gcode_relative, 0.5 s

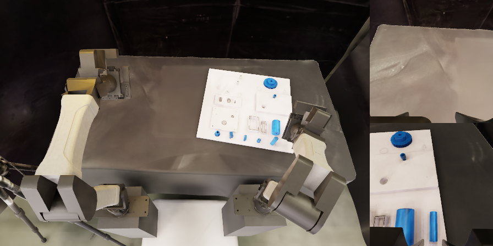R 250 -391 40, 67 -23 -70, -32 -95 0, 28. L 333 248 212, 72 0 -69, 0 -100 0, 73. Camera -145 14 821, 51 0 -86, -1 -100 -1

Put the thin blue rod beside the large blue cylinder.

T1 G91 G1 X20.8 Y-7.5 Z-2.9 A0.2 B0.2 C0.2 S28.5
